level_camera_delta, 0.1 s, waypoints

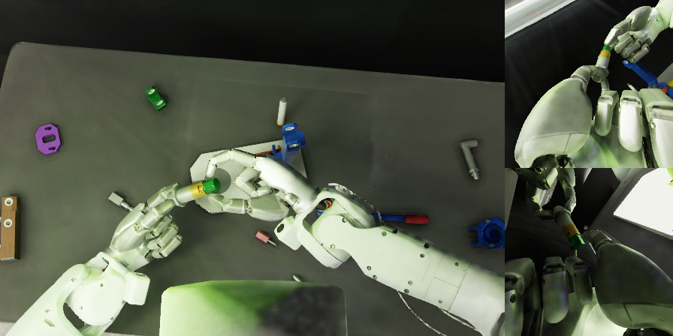R -62 802 209, -99 6 -14, 13 -6 -99, 29, tips -51 -71 199, -48 -108 198, -29 -73 101, -9 -77 96, 10 -85 87. L -129 845 197, 73 -61 31, 34 71 61, 23, tips -44 80 194, -44 112 194, -23 80 98, -2 81 92, 15 86 84. Camera 1053, 0 96 28, 100 0 0

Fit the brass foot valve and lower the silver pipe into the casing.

R499500499499501500502t500499500i500501500m500500500 L500500500501499500477t500500500i500500500m500500500
